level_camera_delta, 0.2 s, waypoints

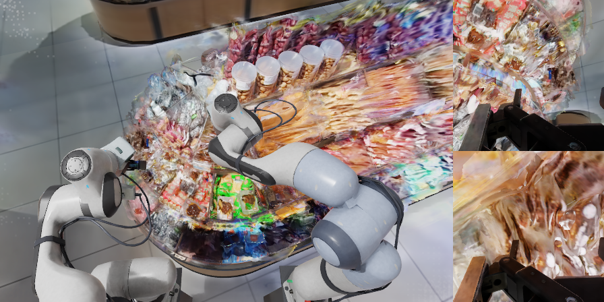R 4 902 622, 0 96 28, -28 27 -92, 87. L -336 822 457, -2 87 49, -100 -1 -2, 88. Camera 2120, 1 85 53, 100 -1 0

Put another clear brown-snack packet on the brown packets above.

R500459467498501501501 L500500500500500500501
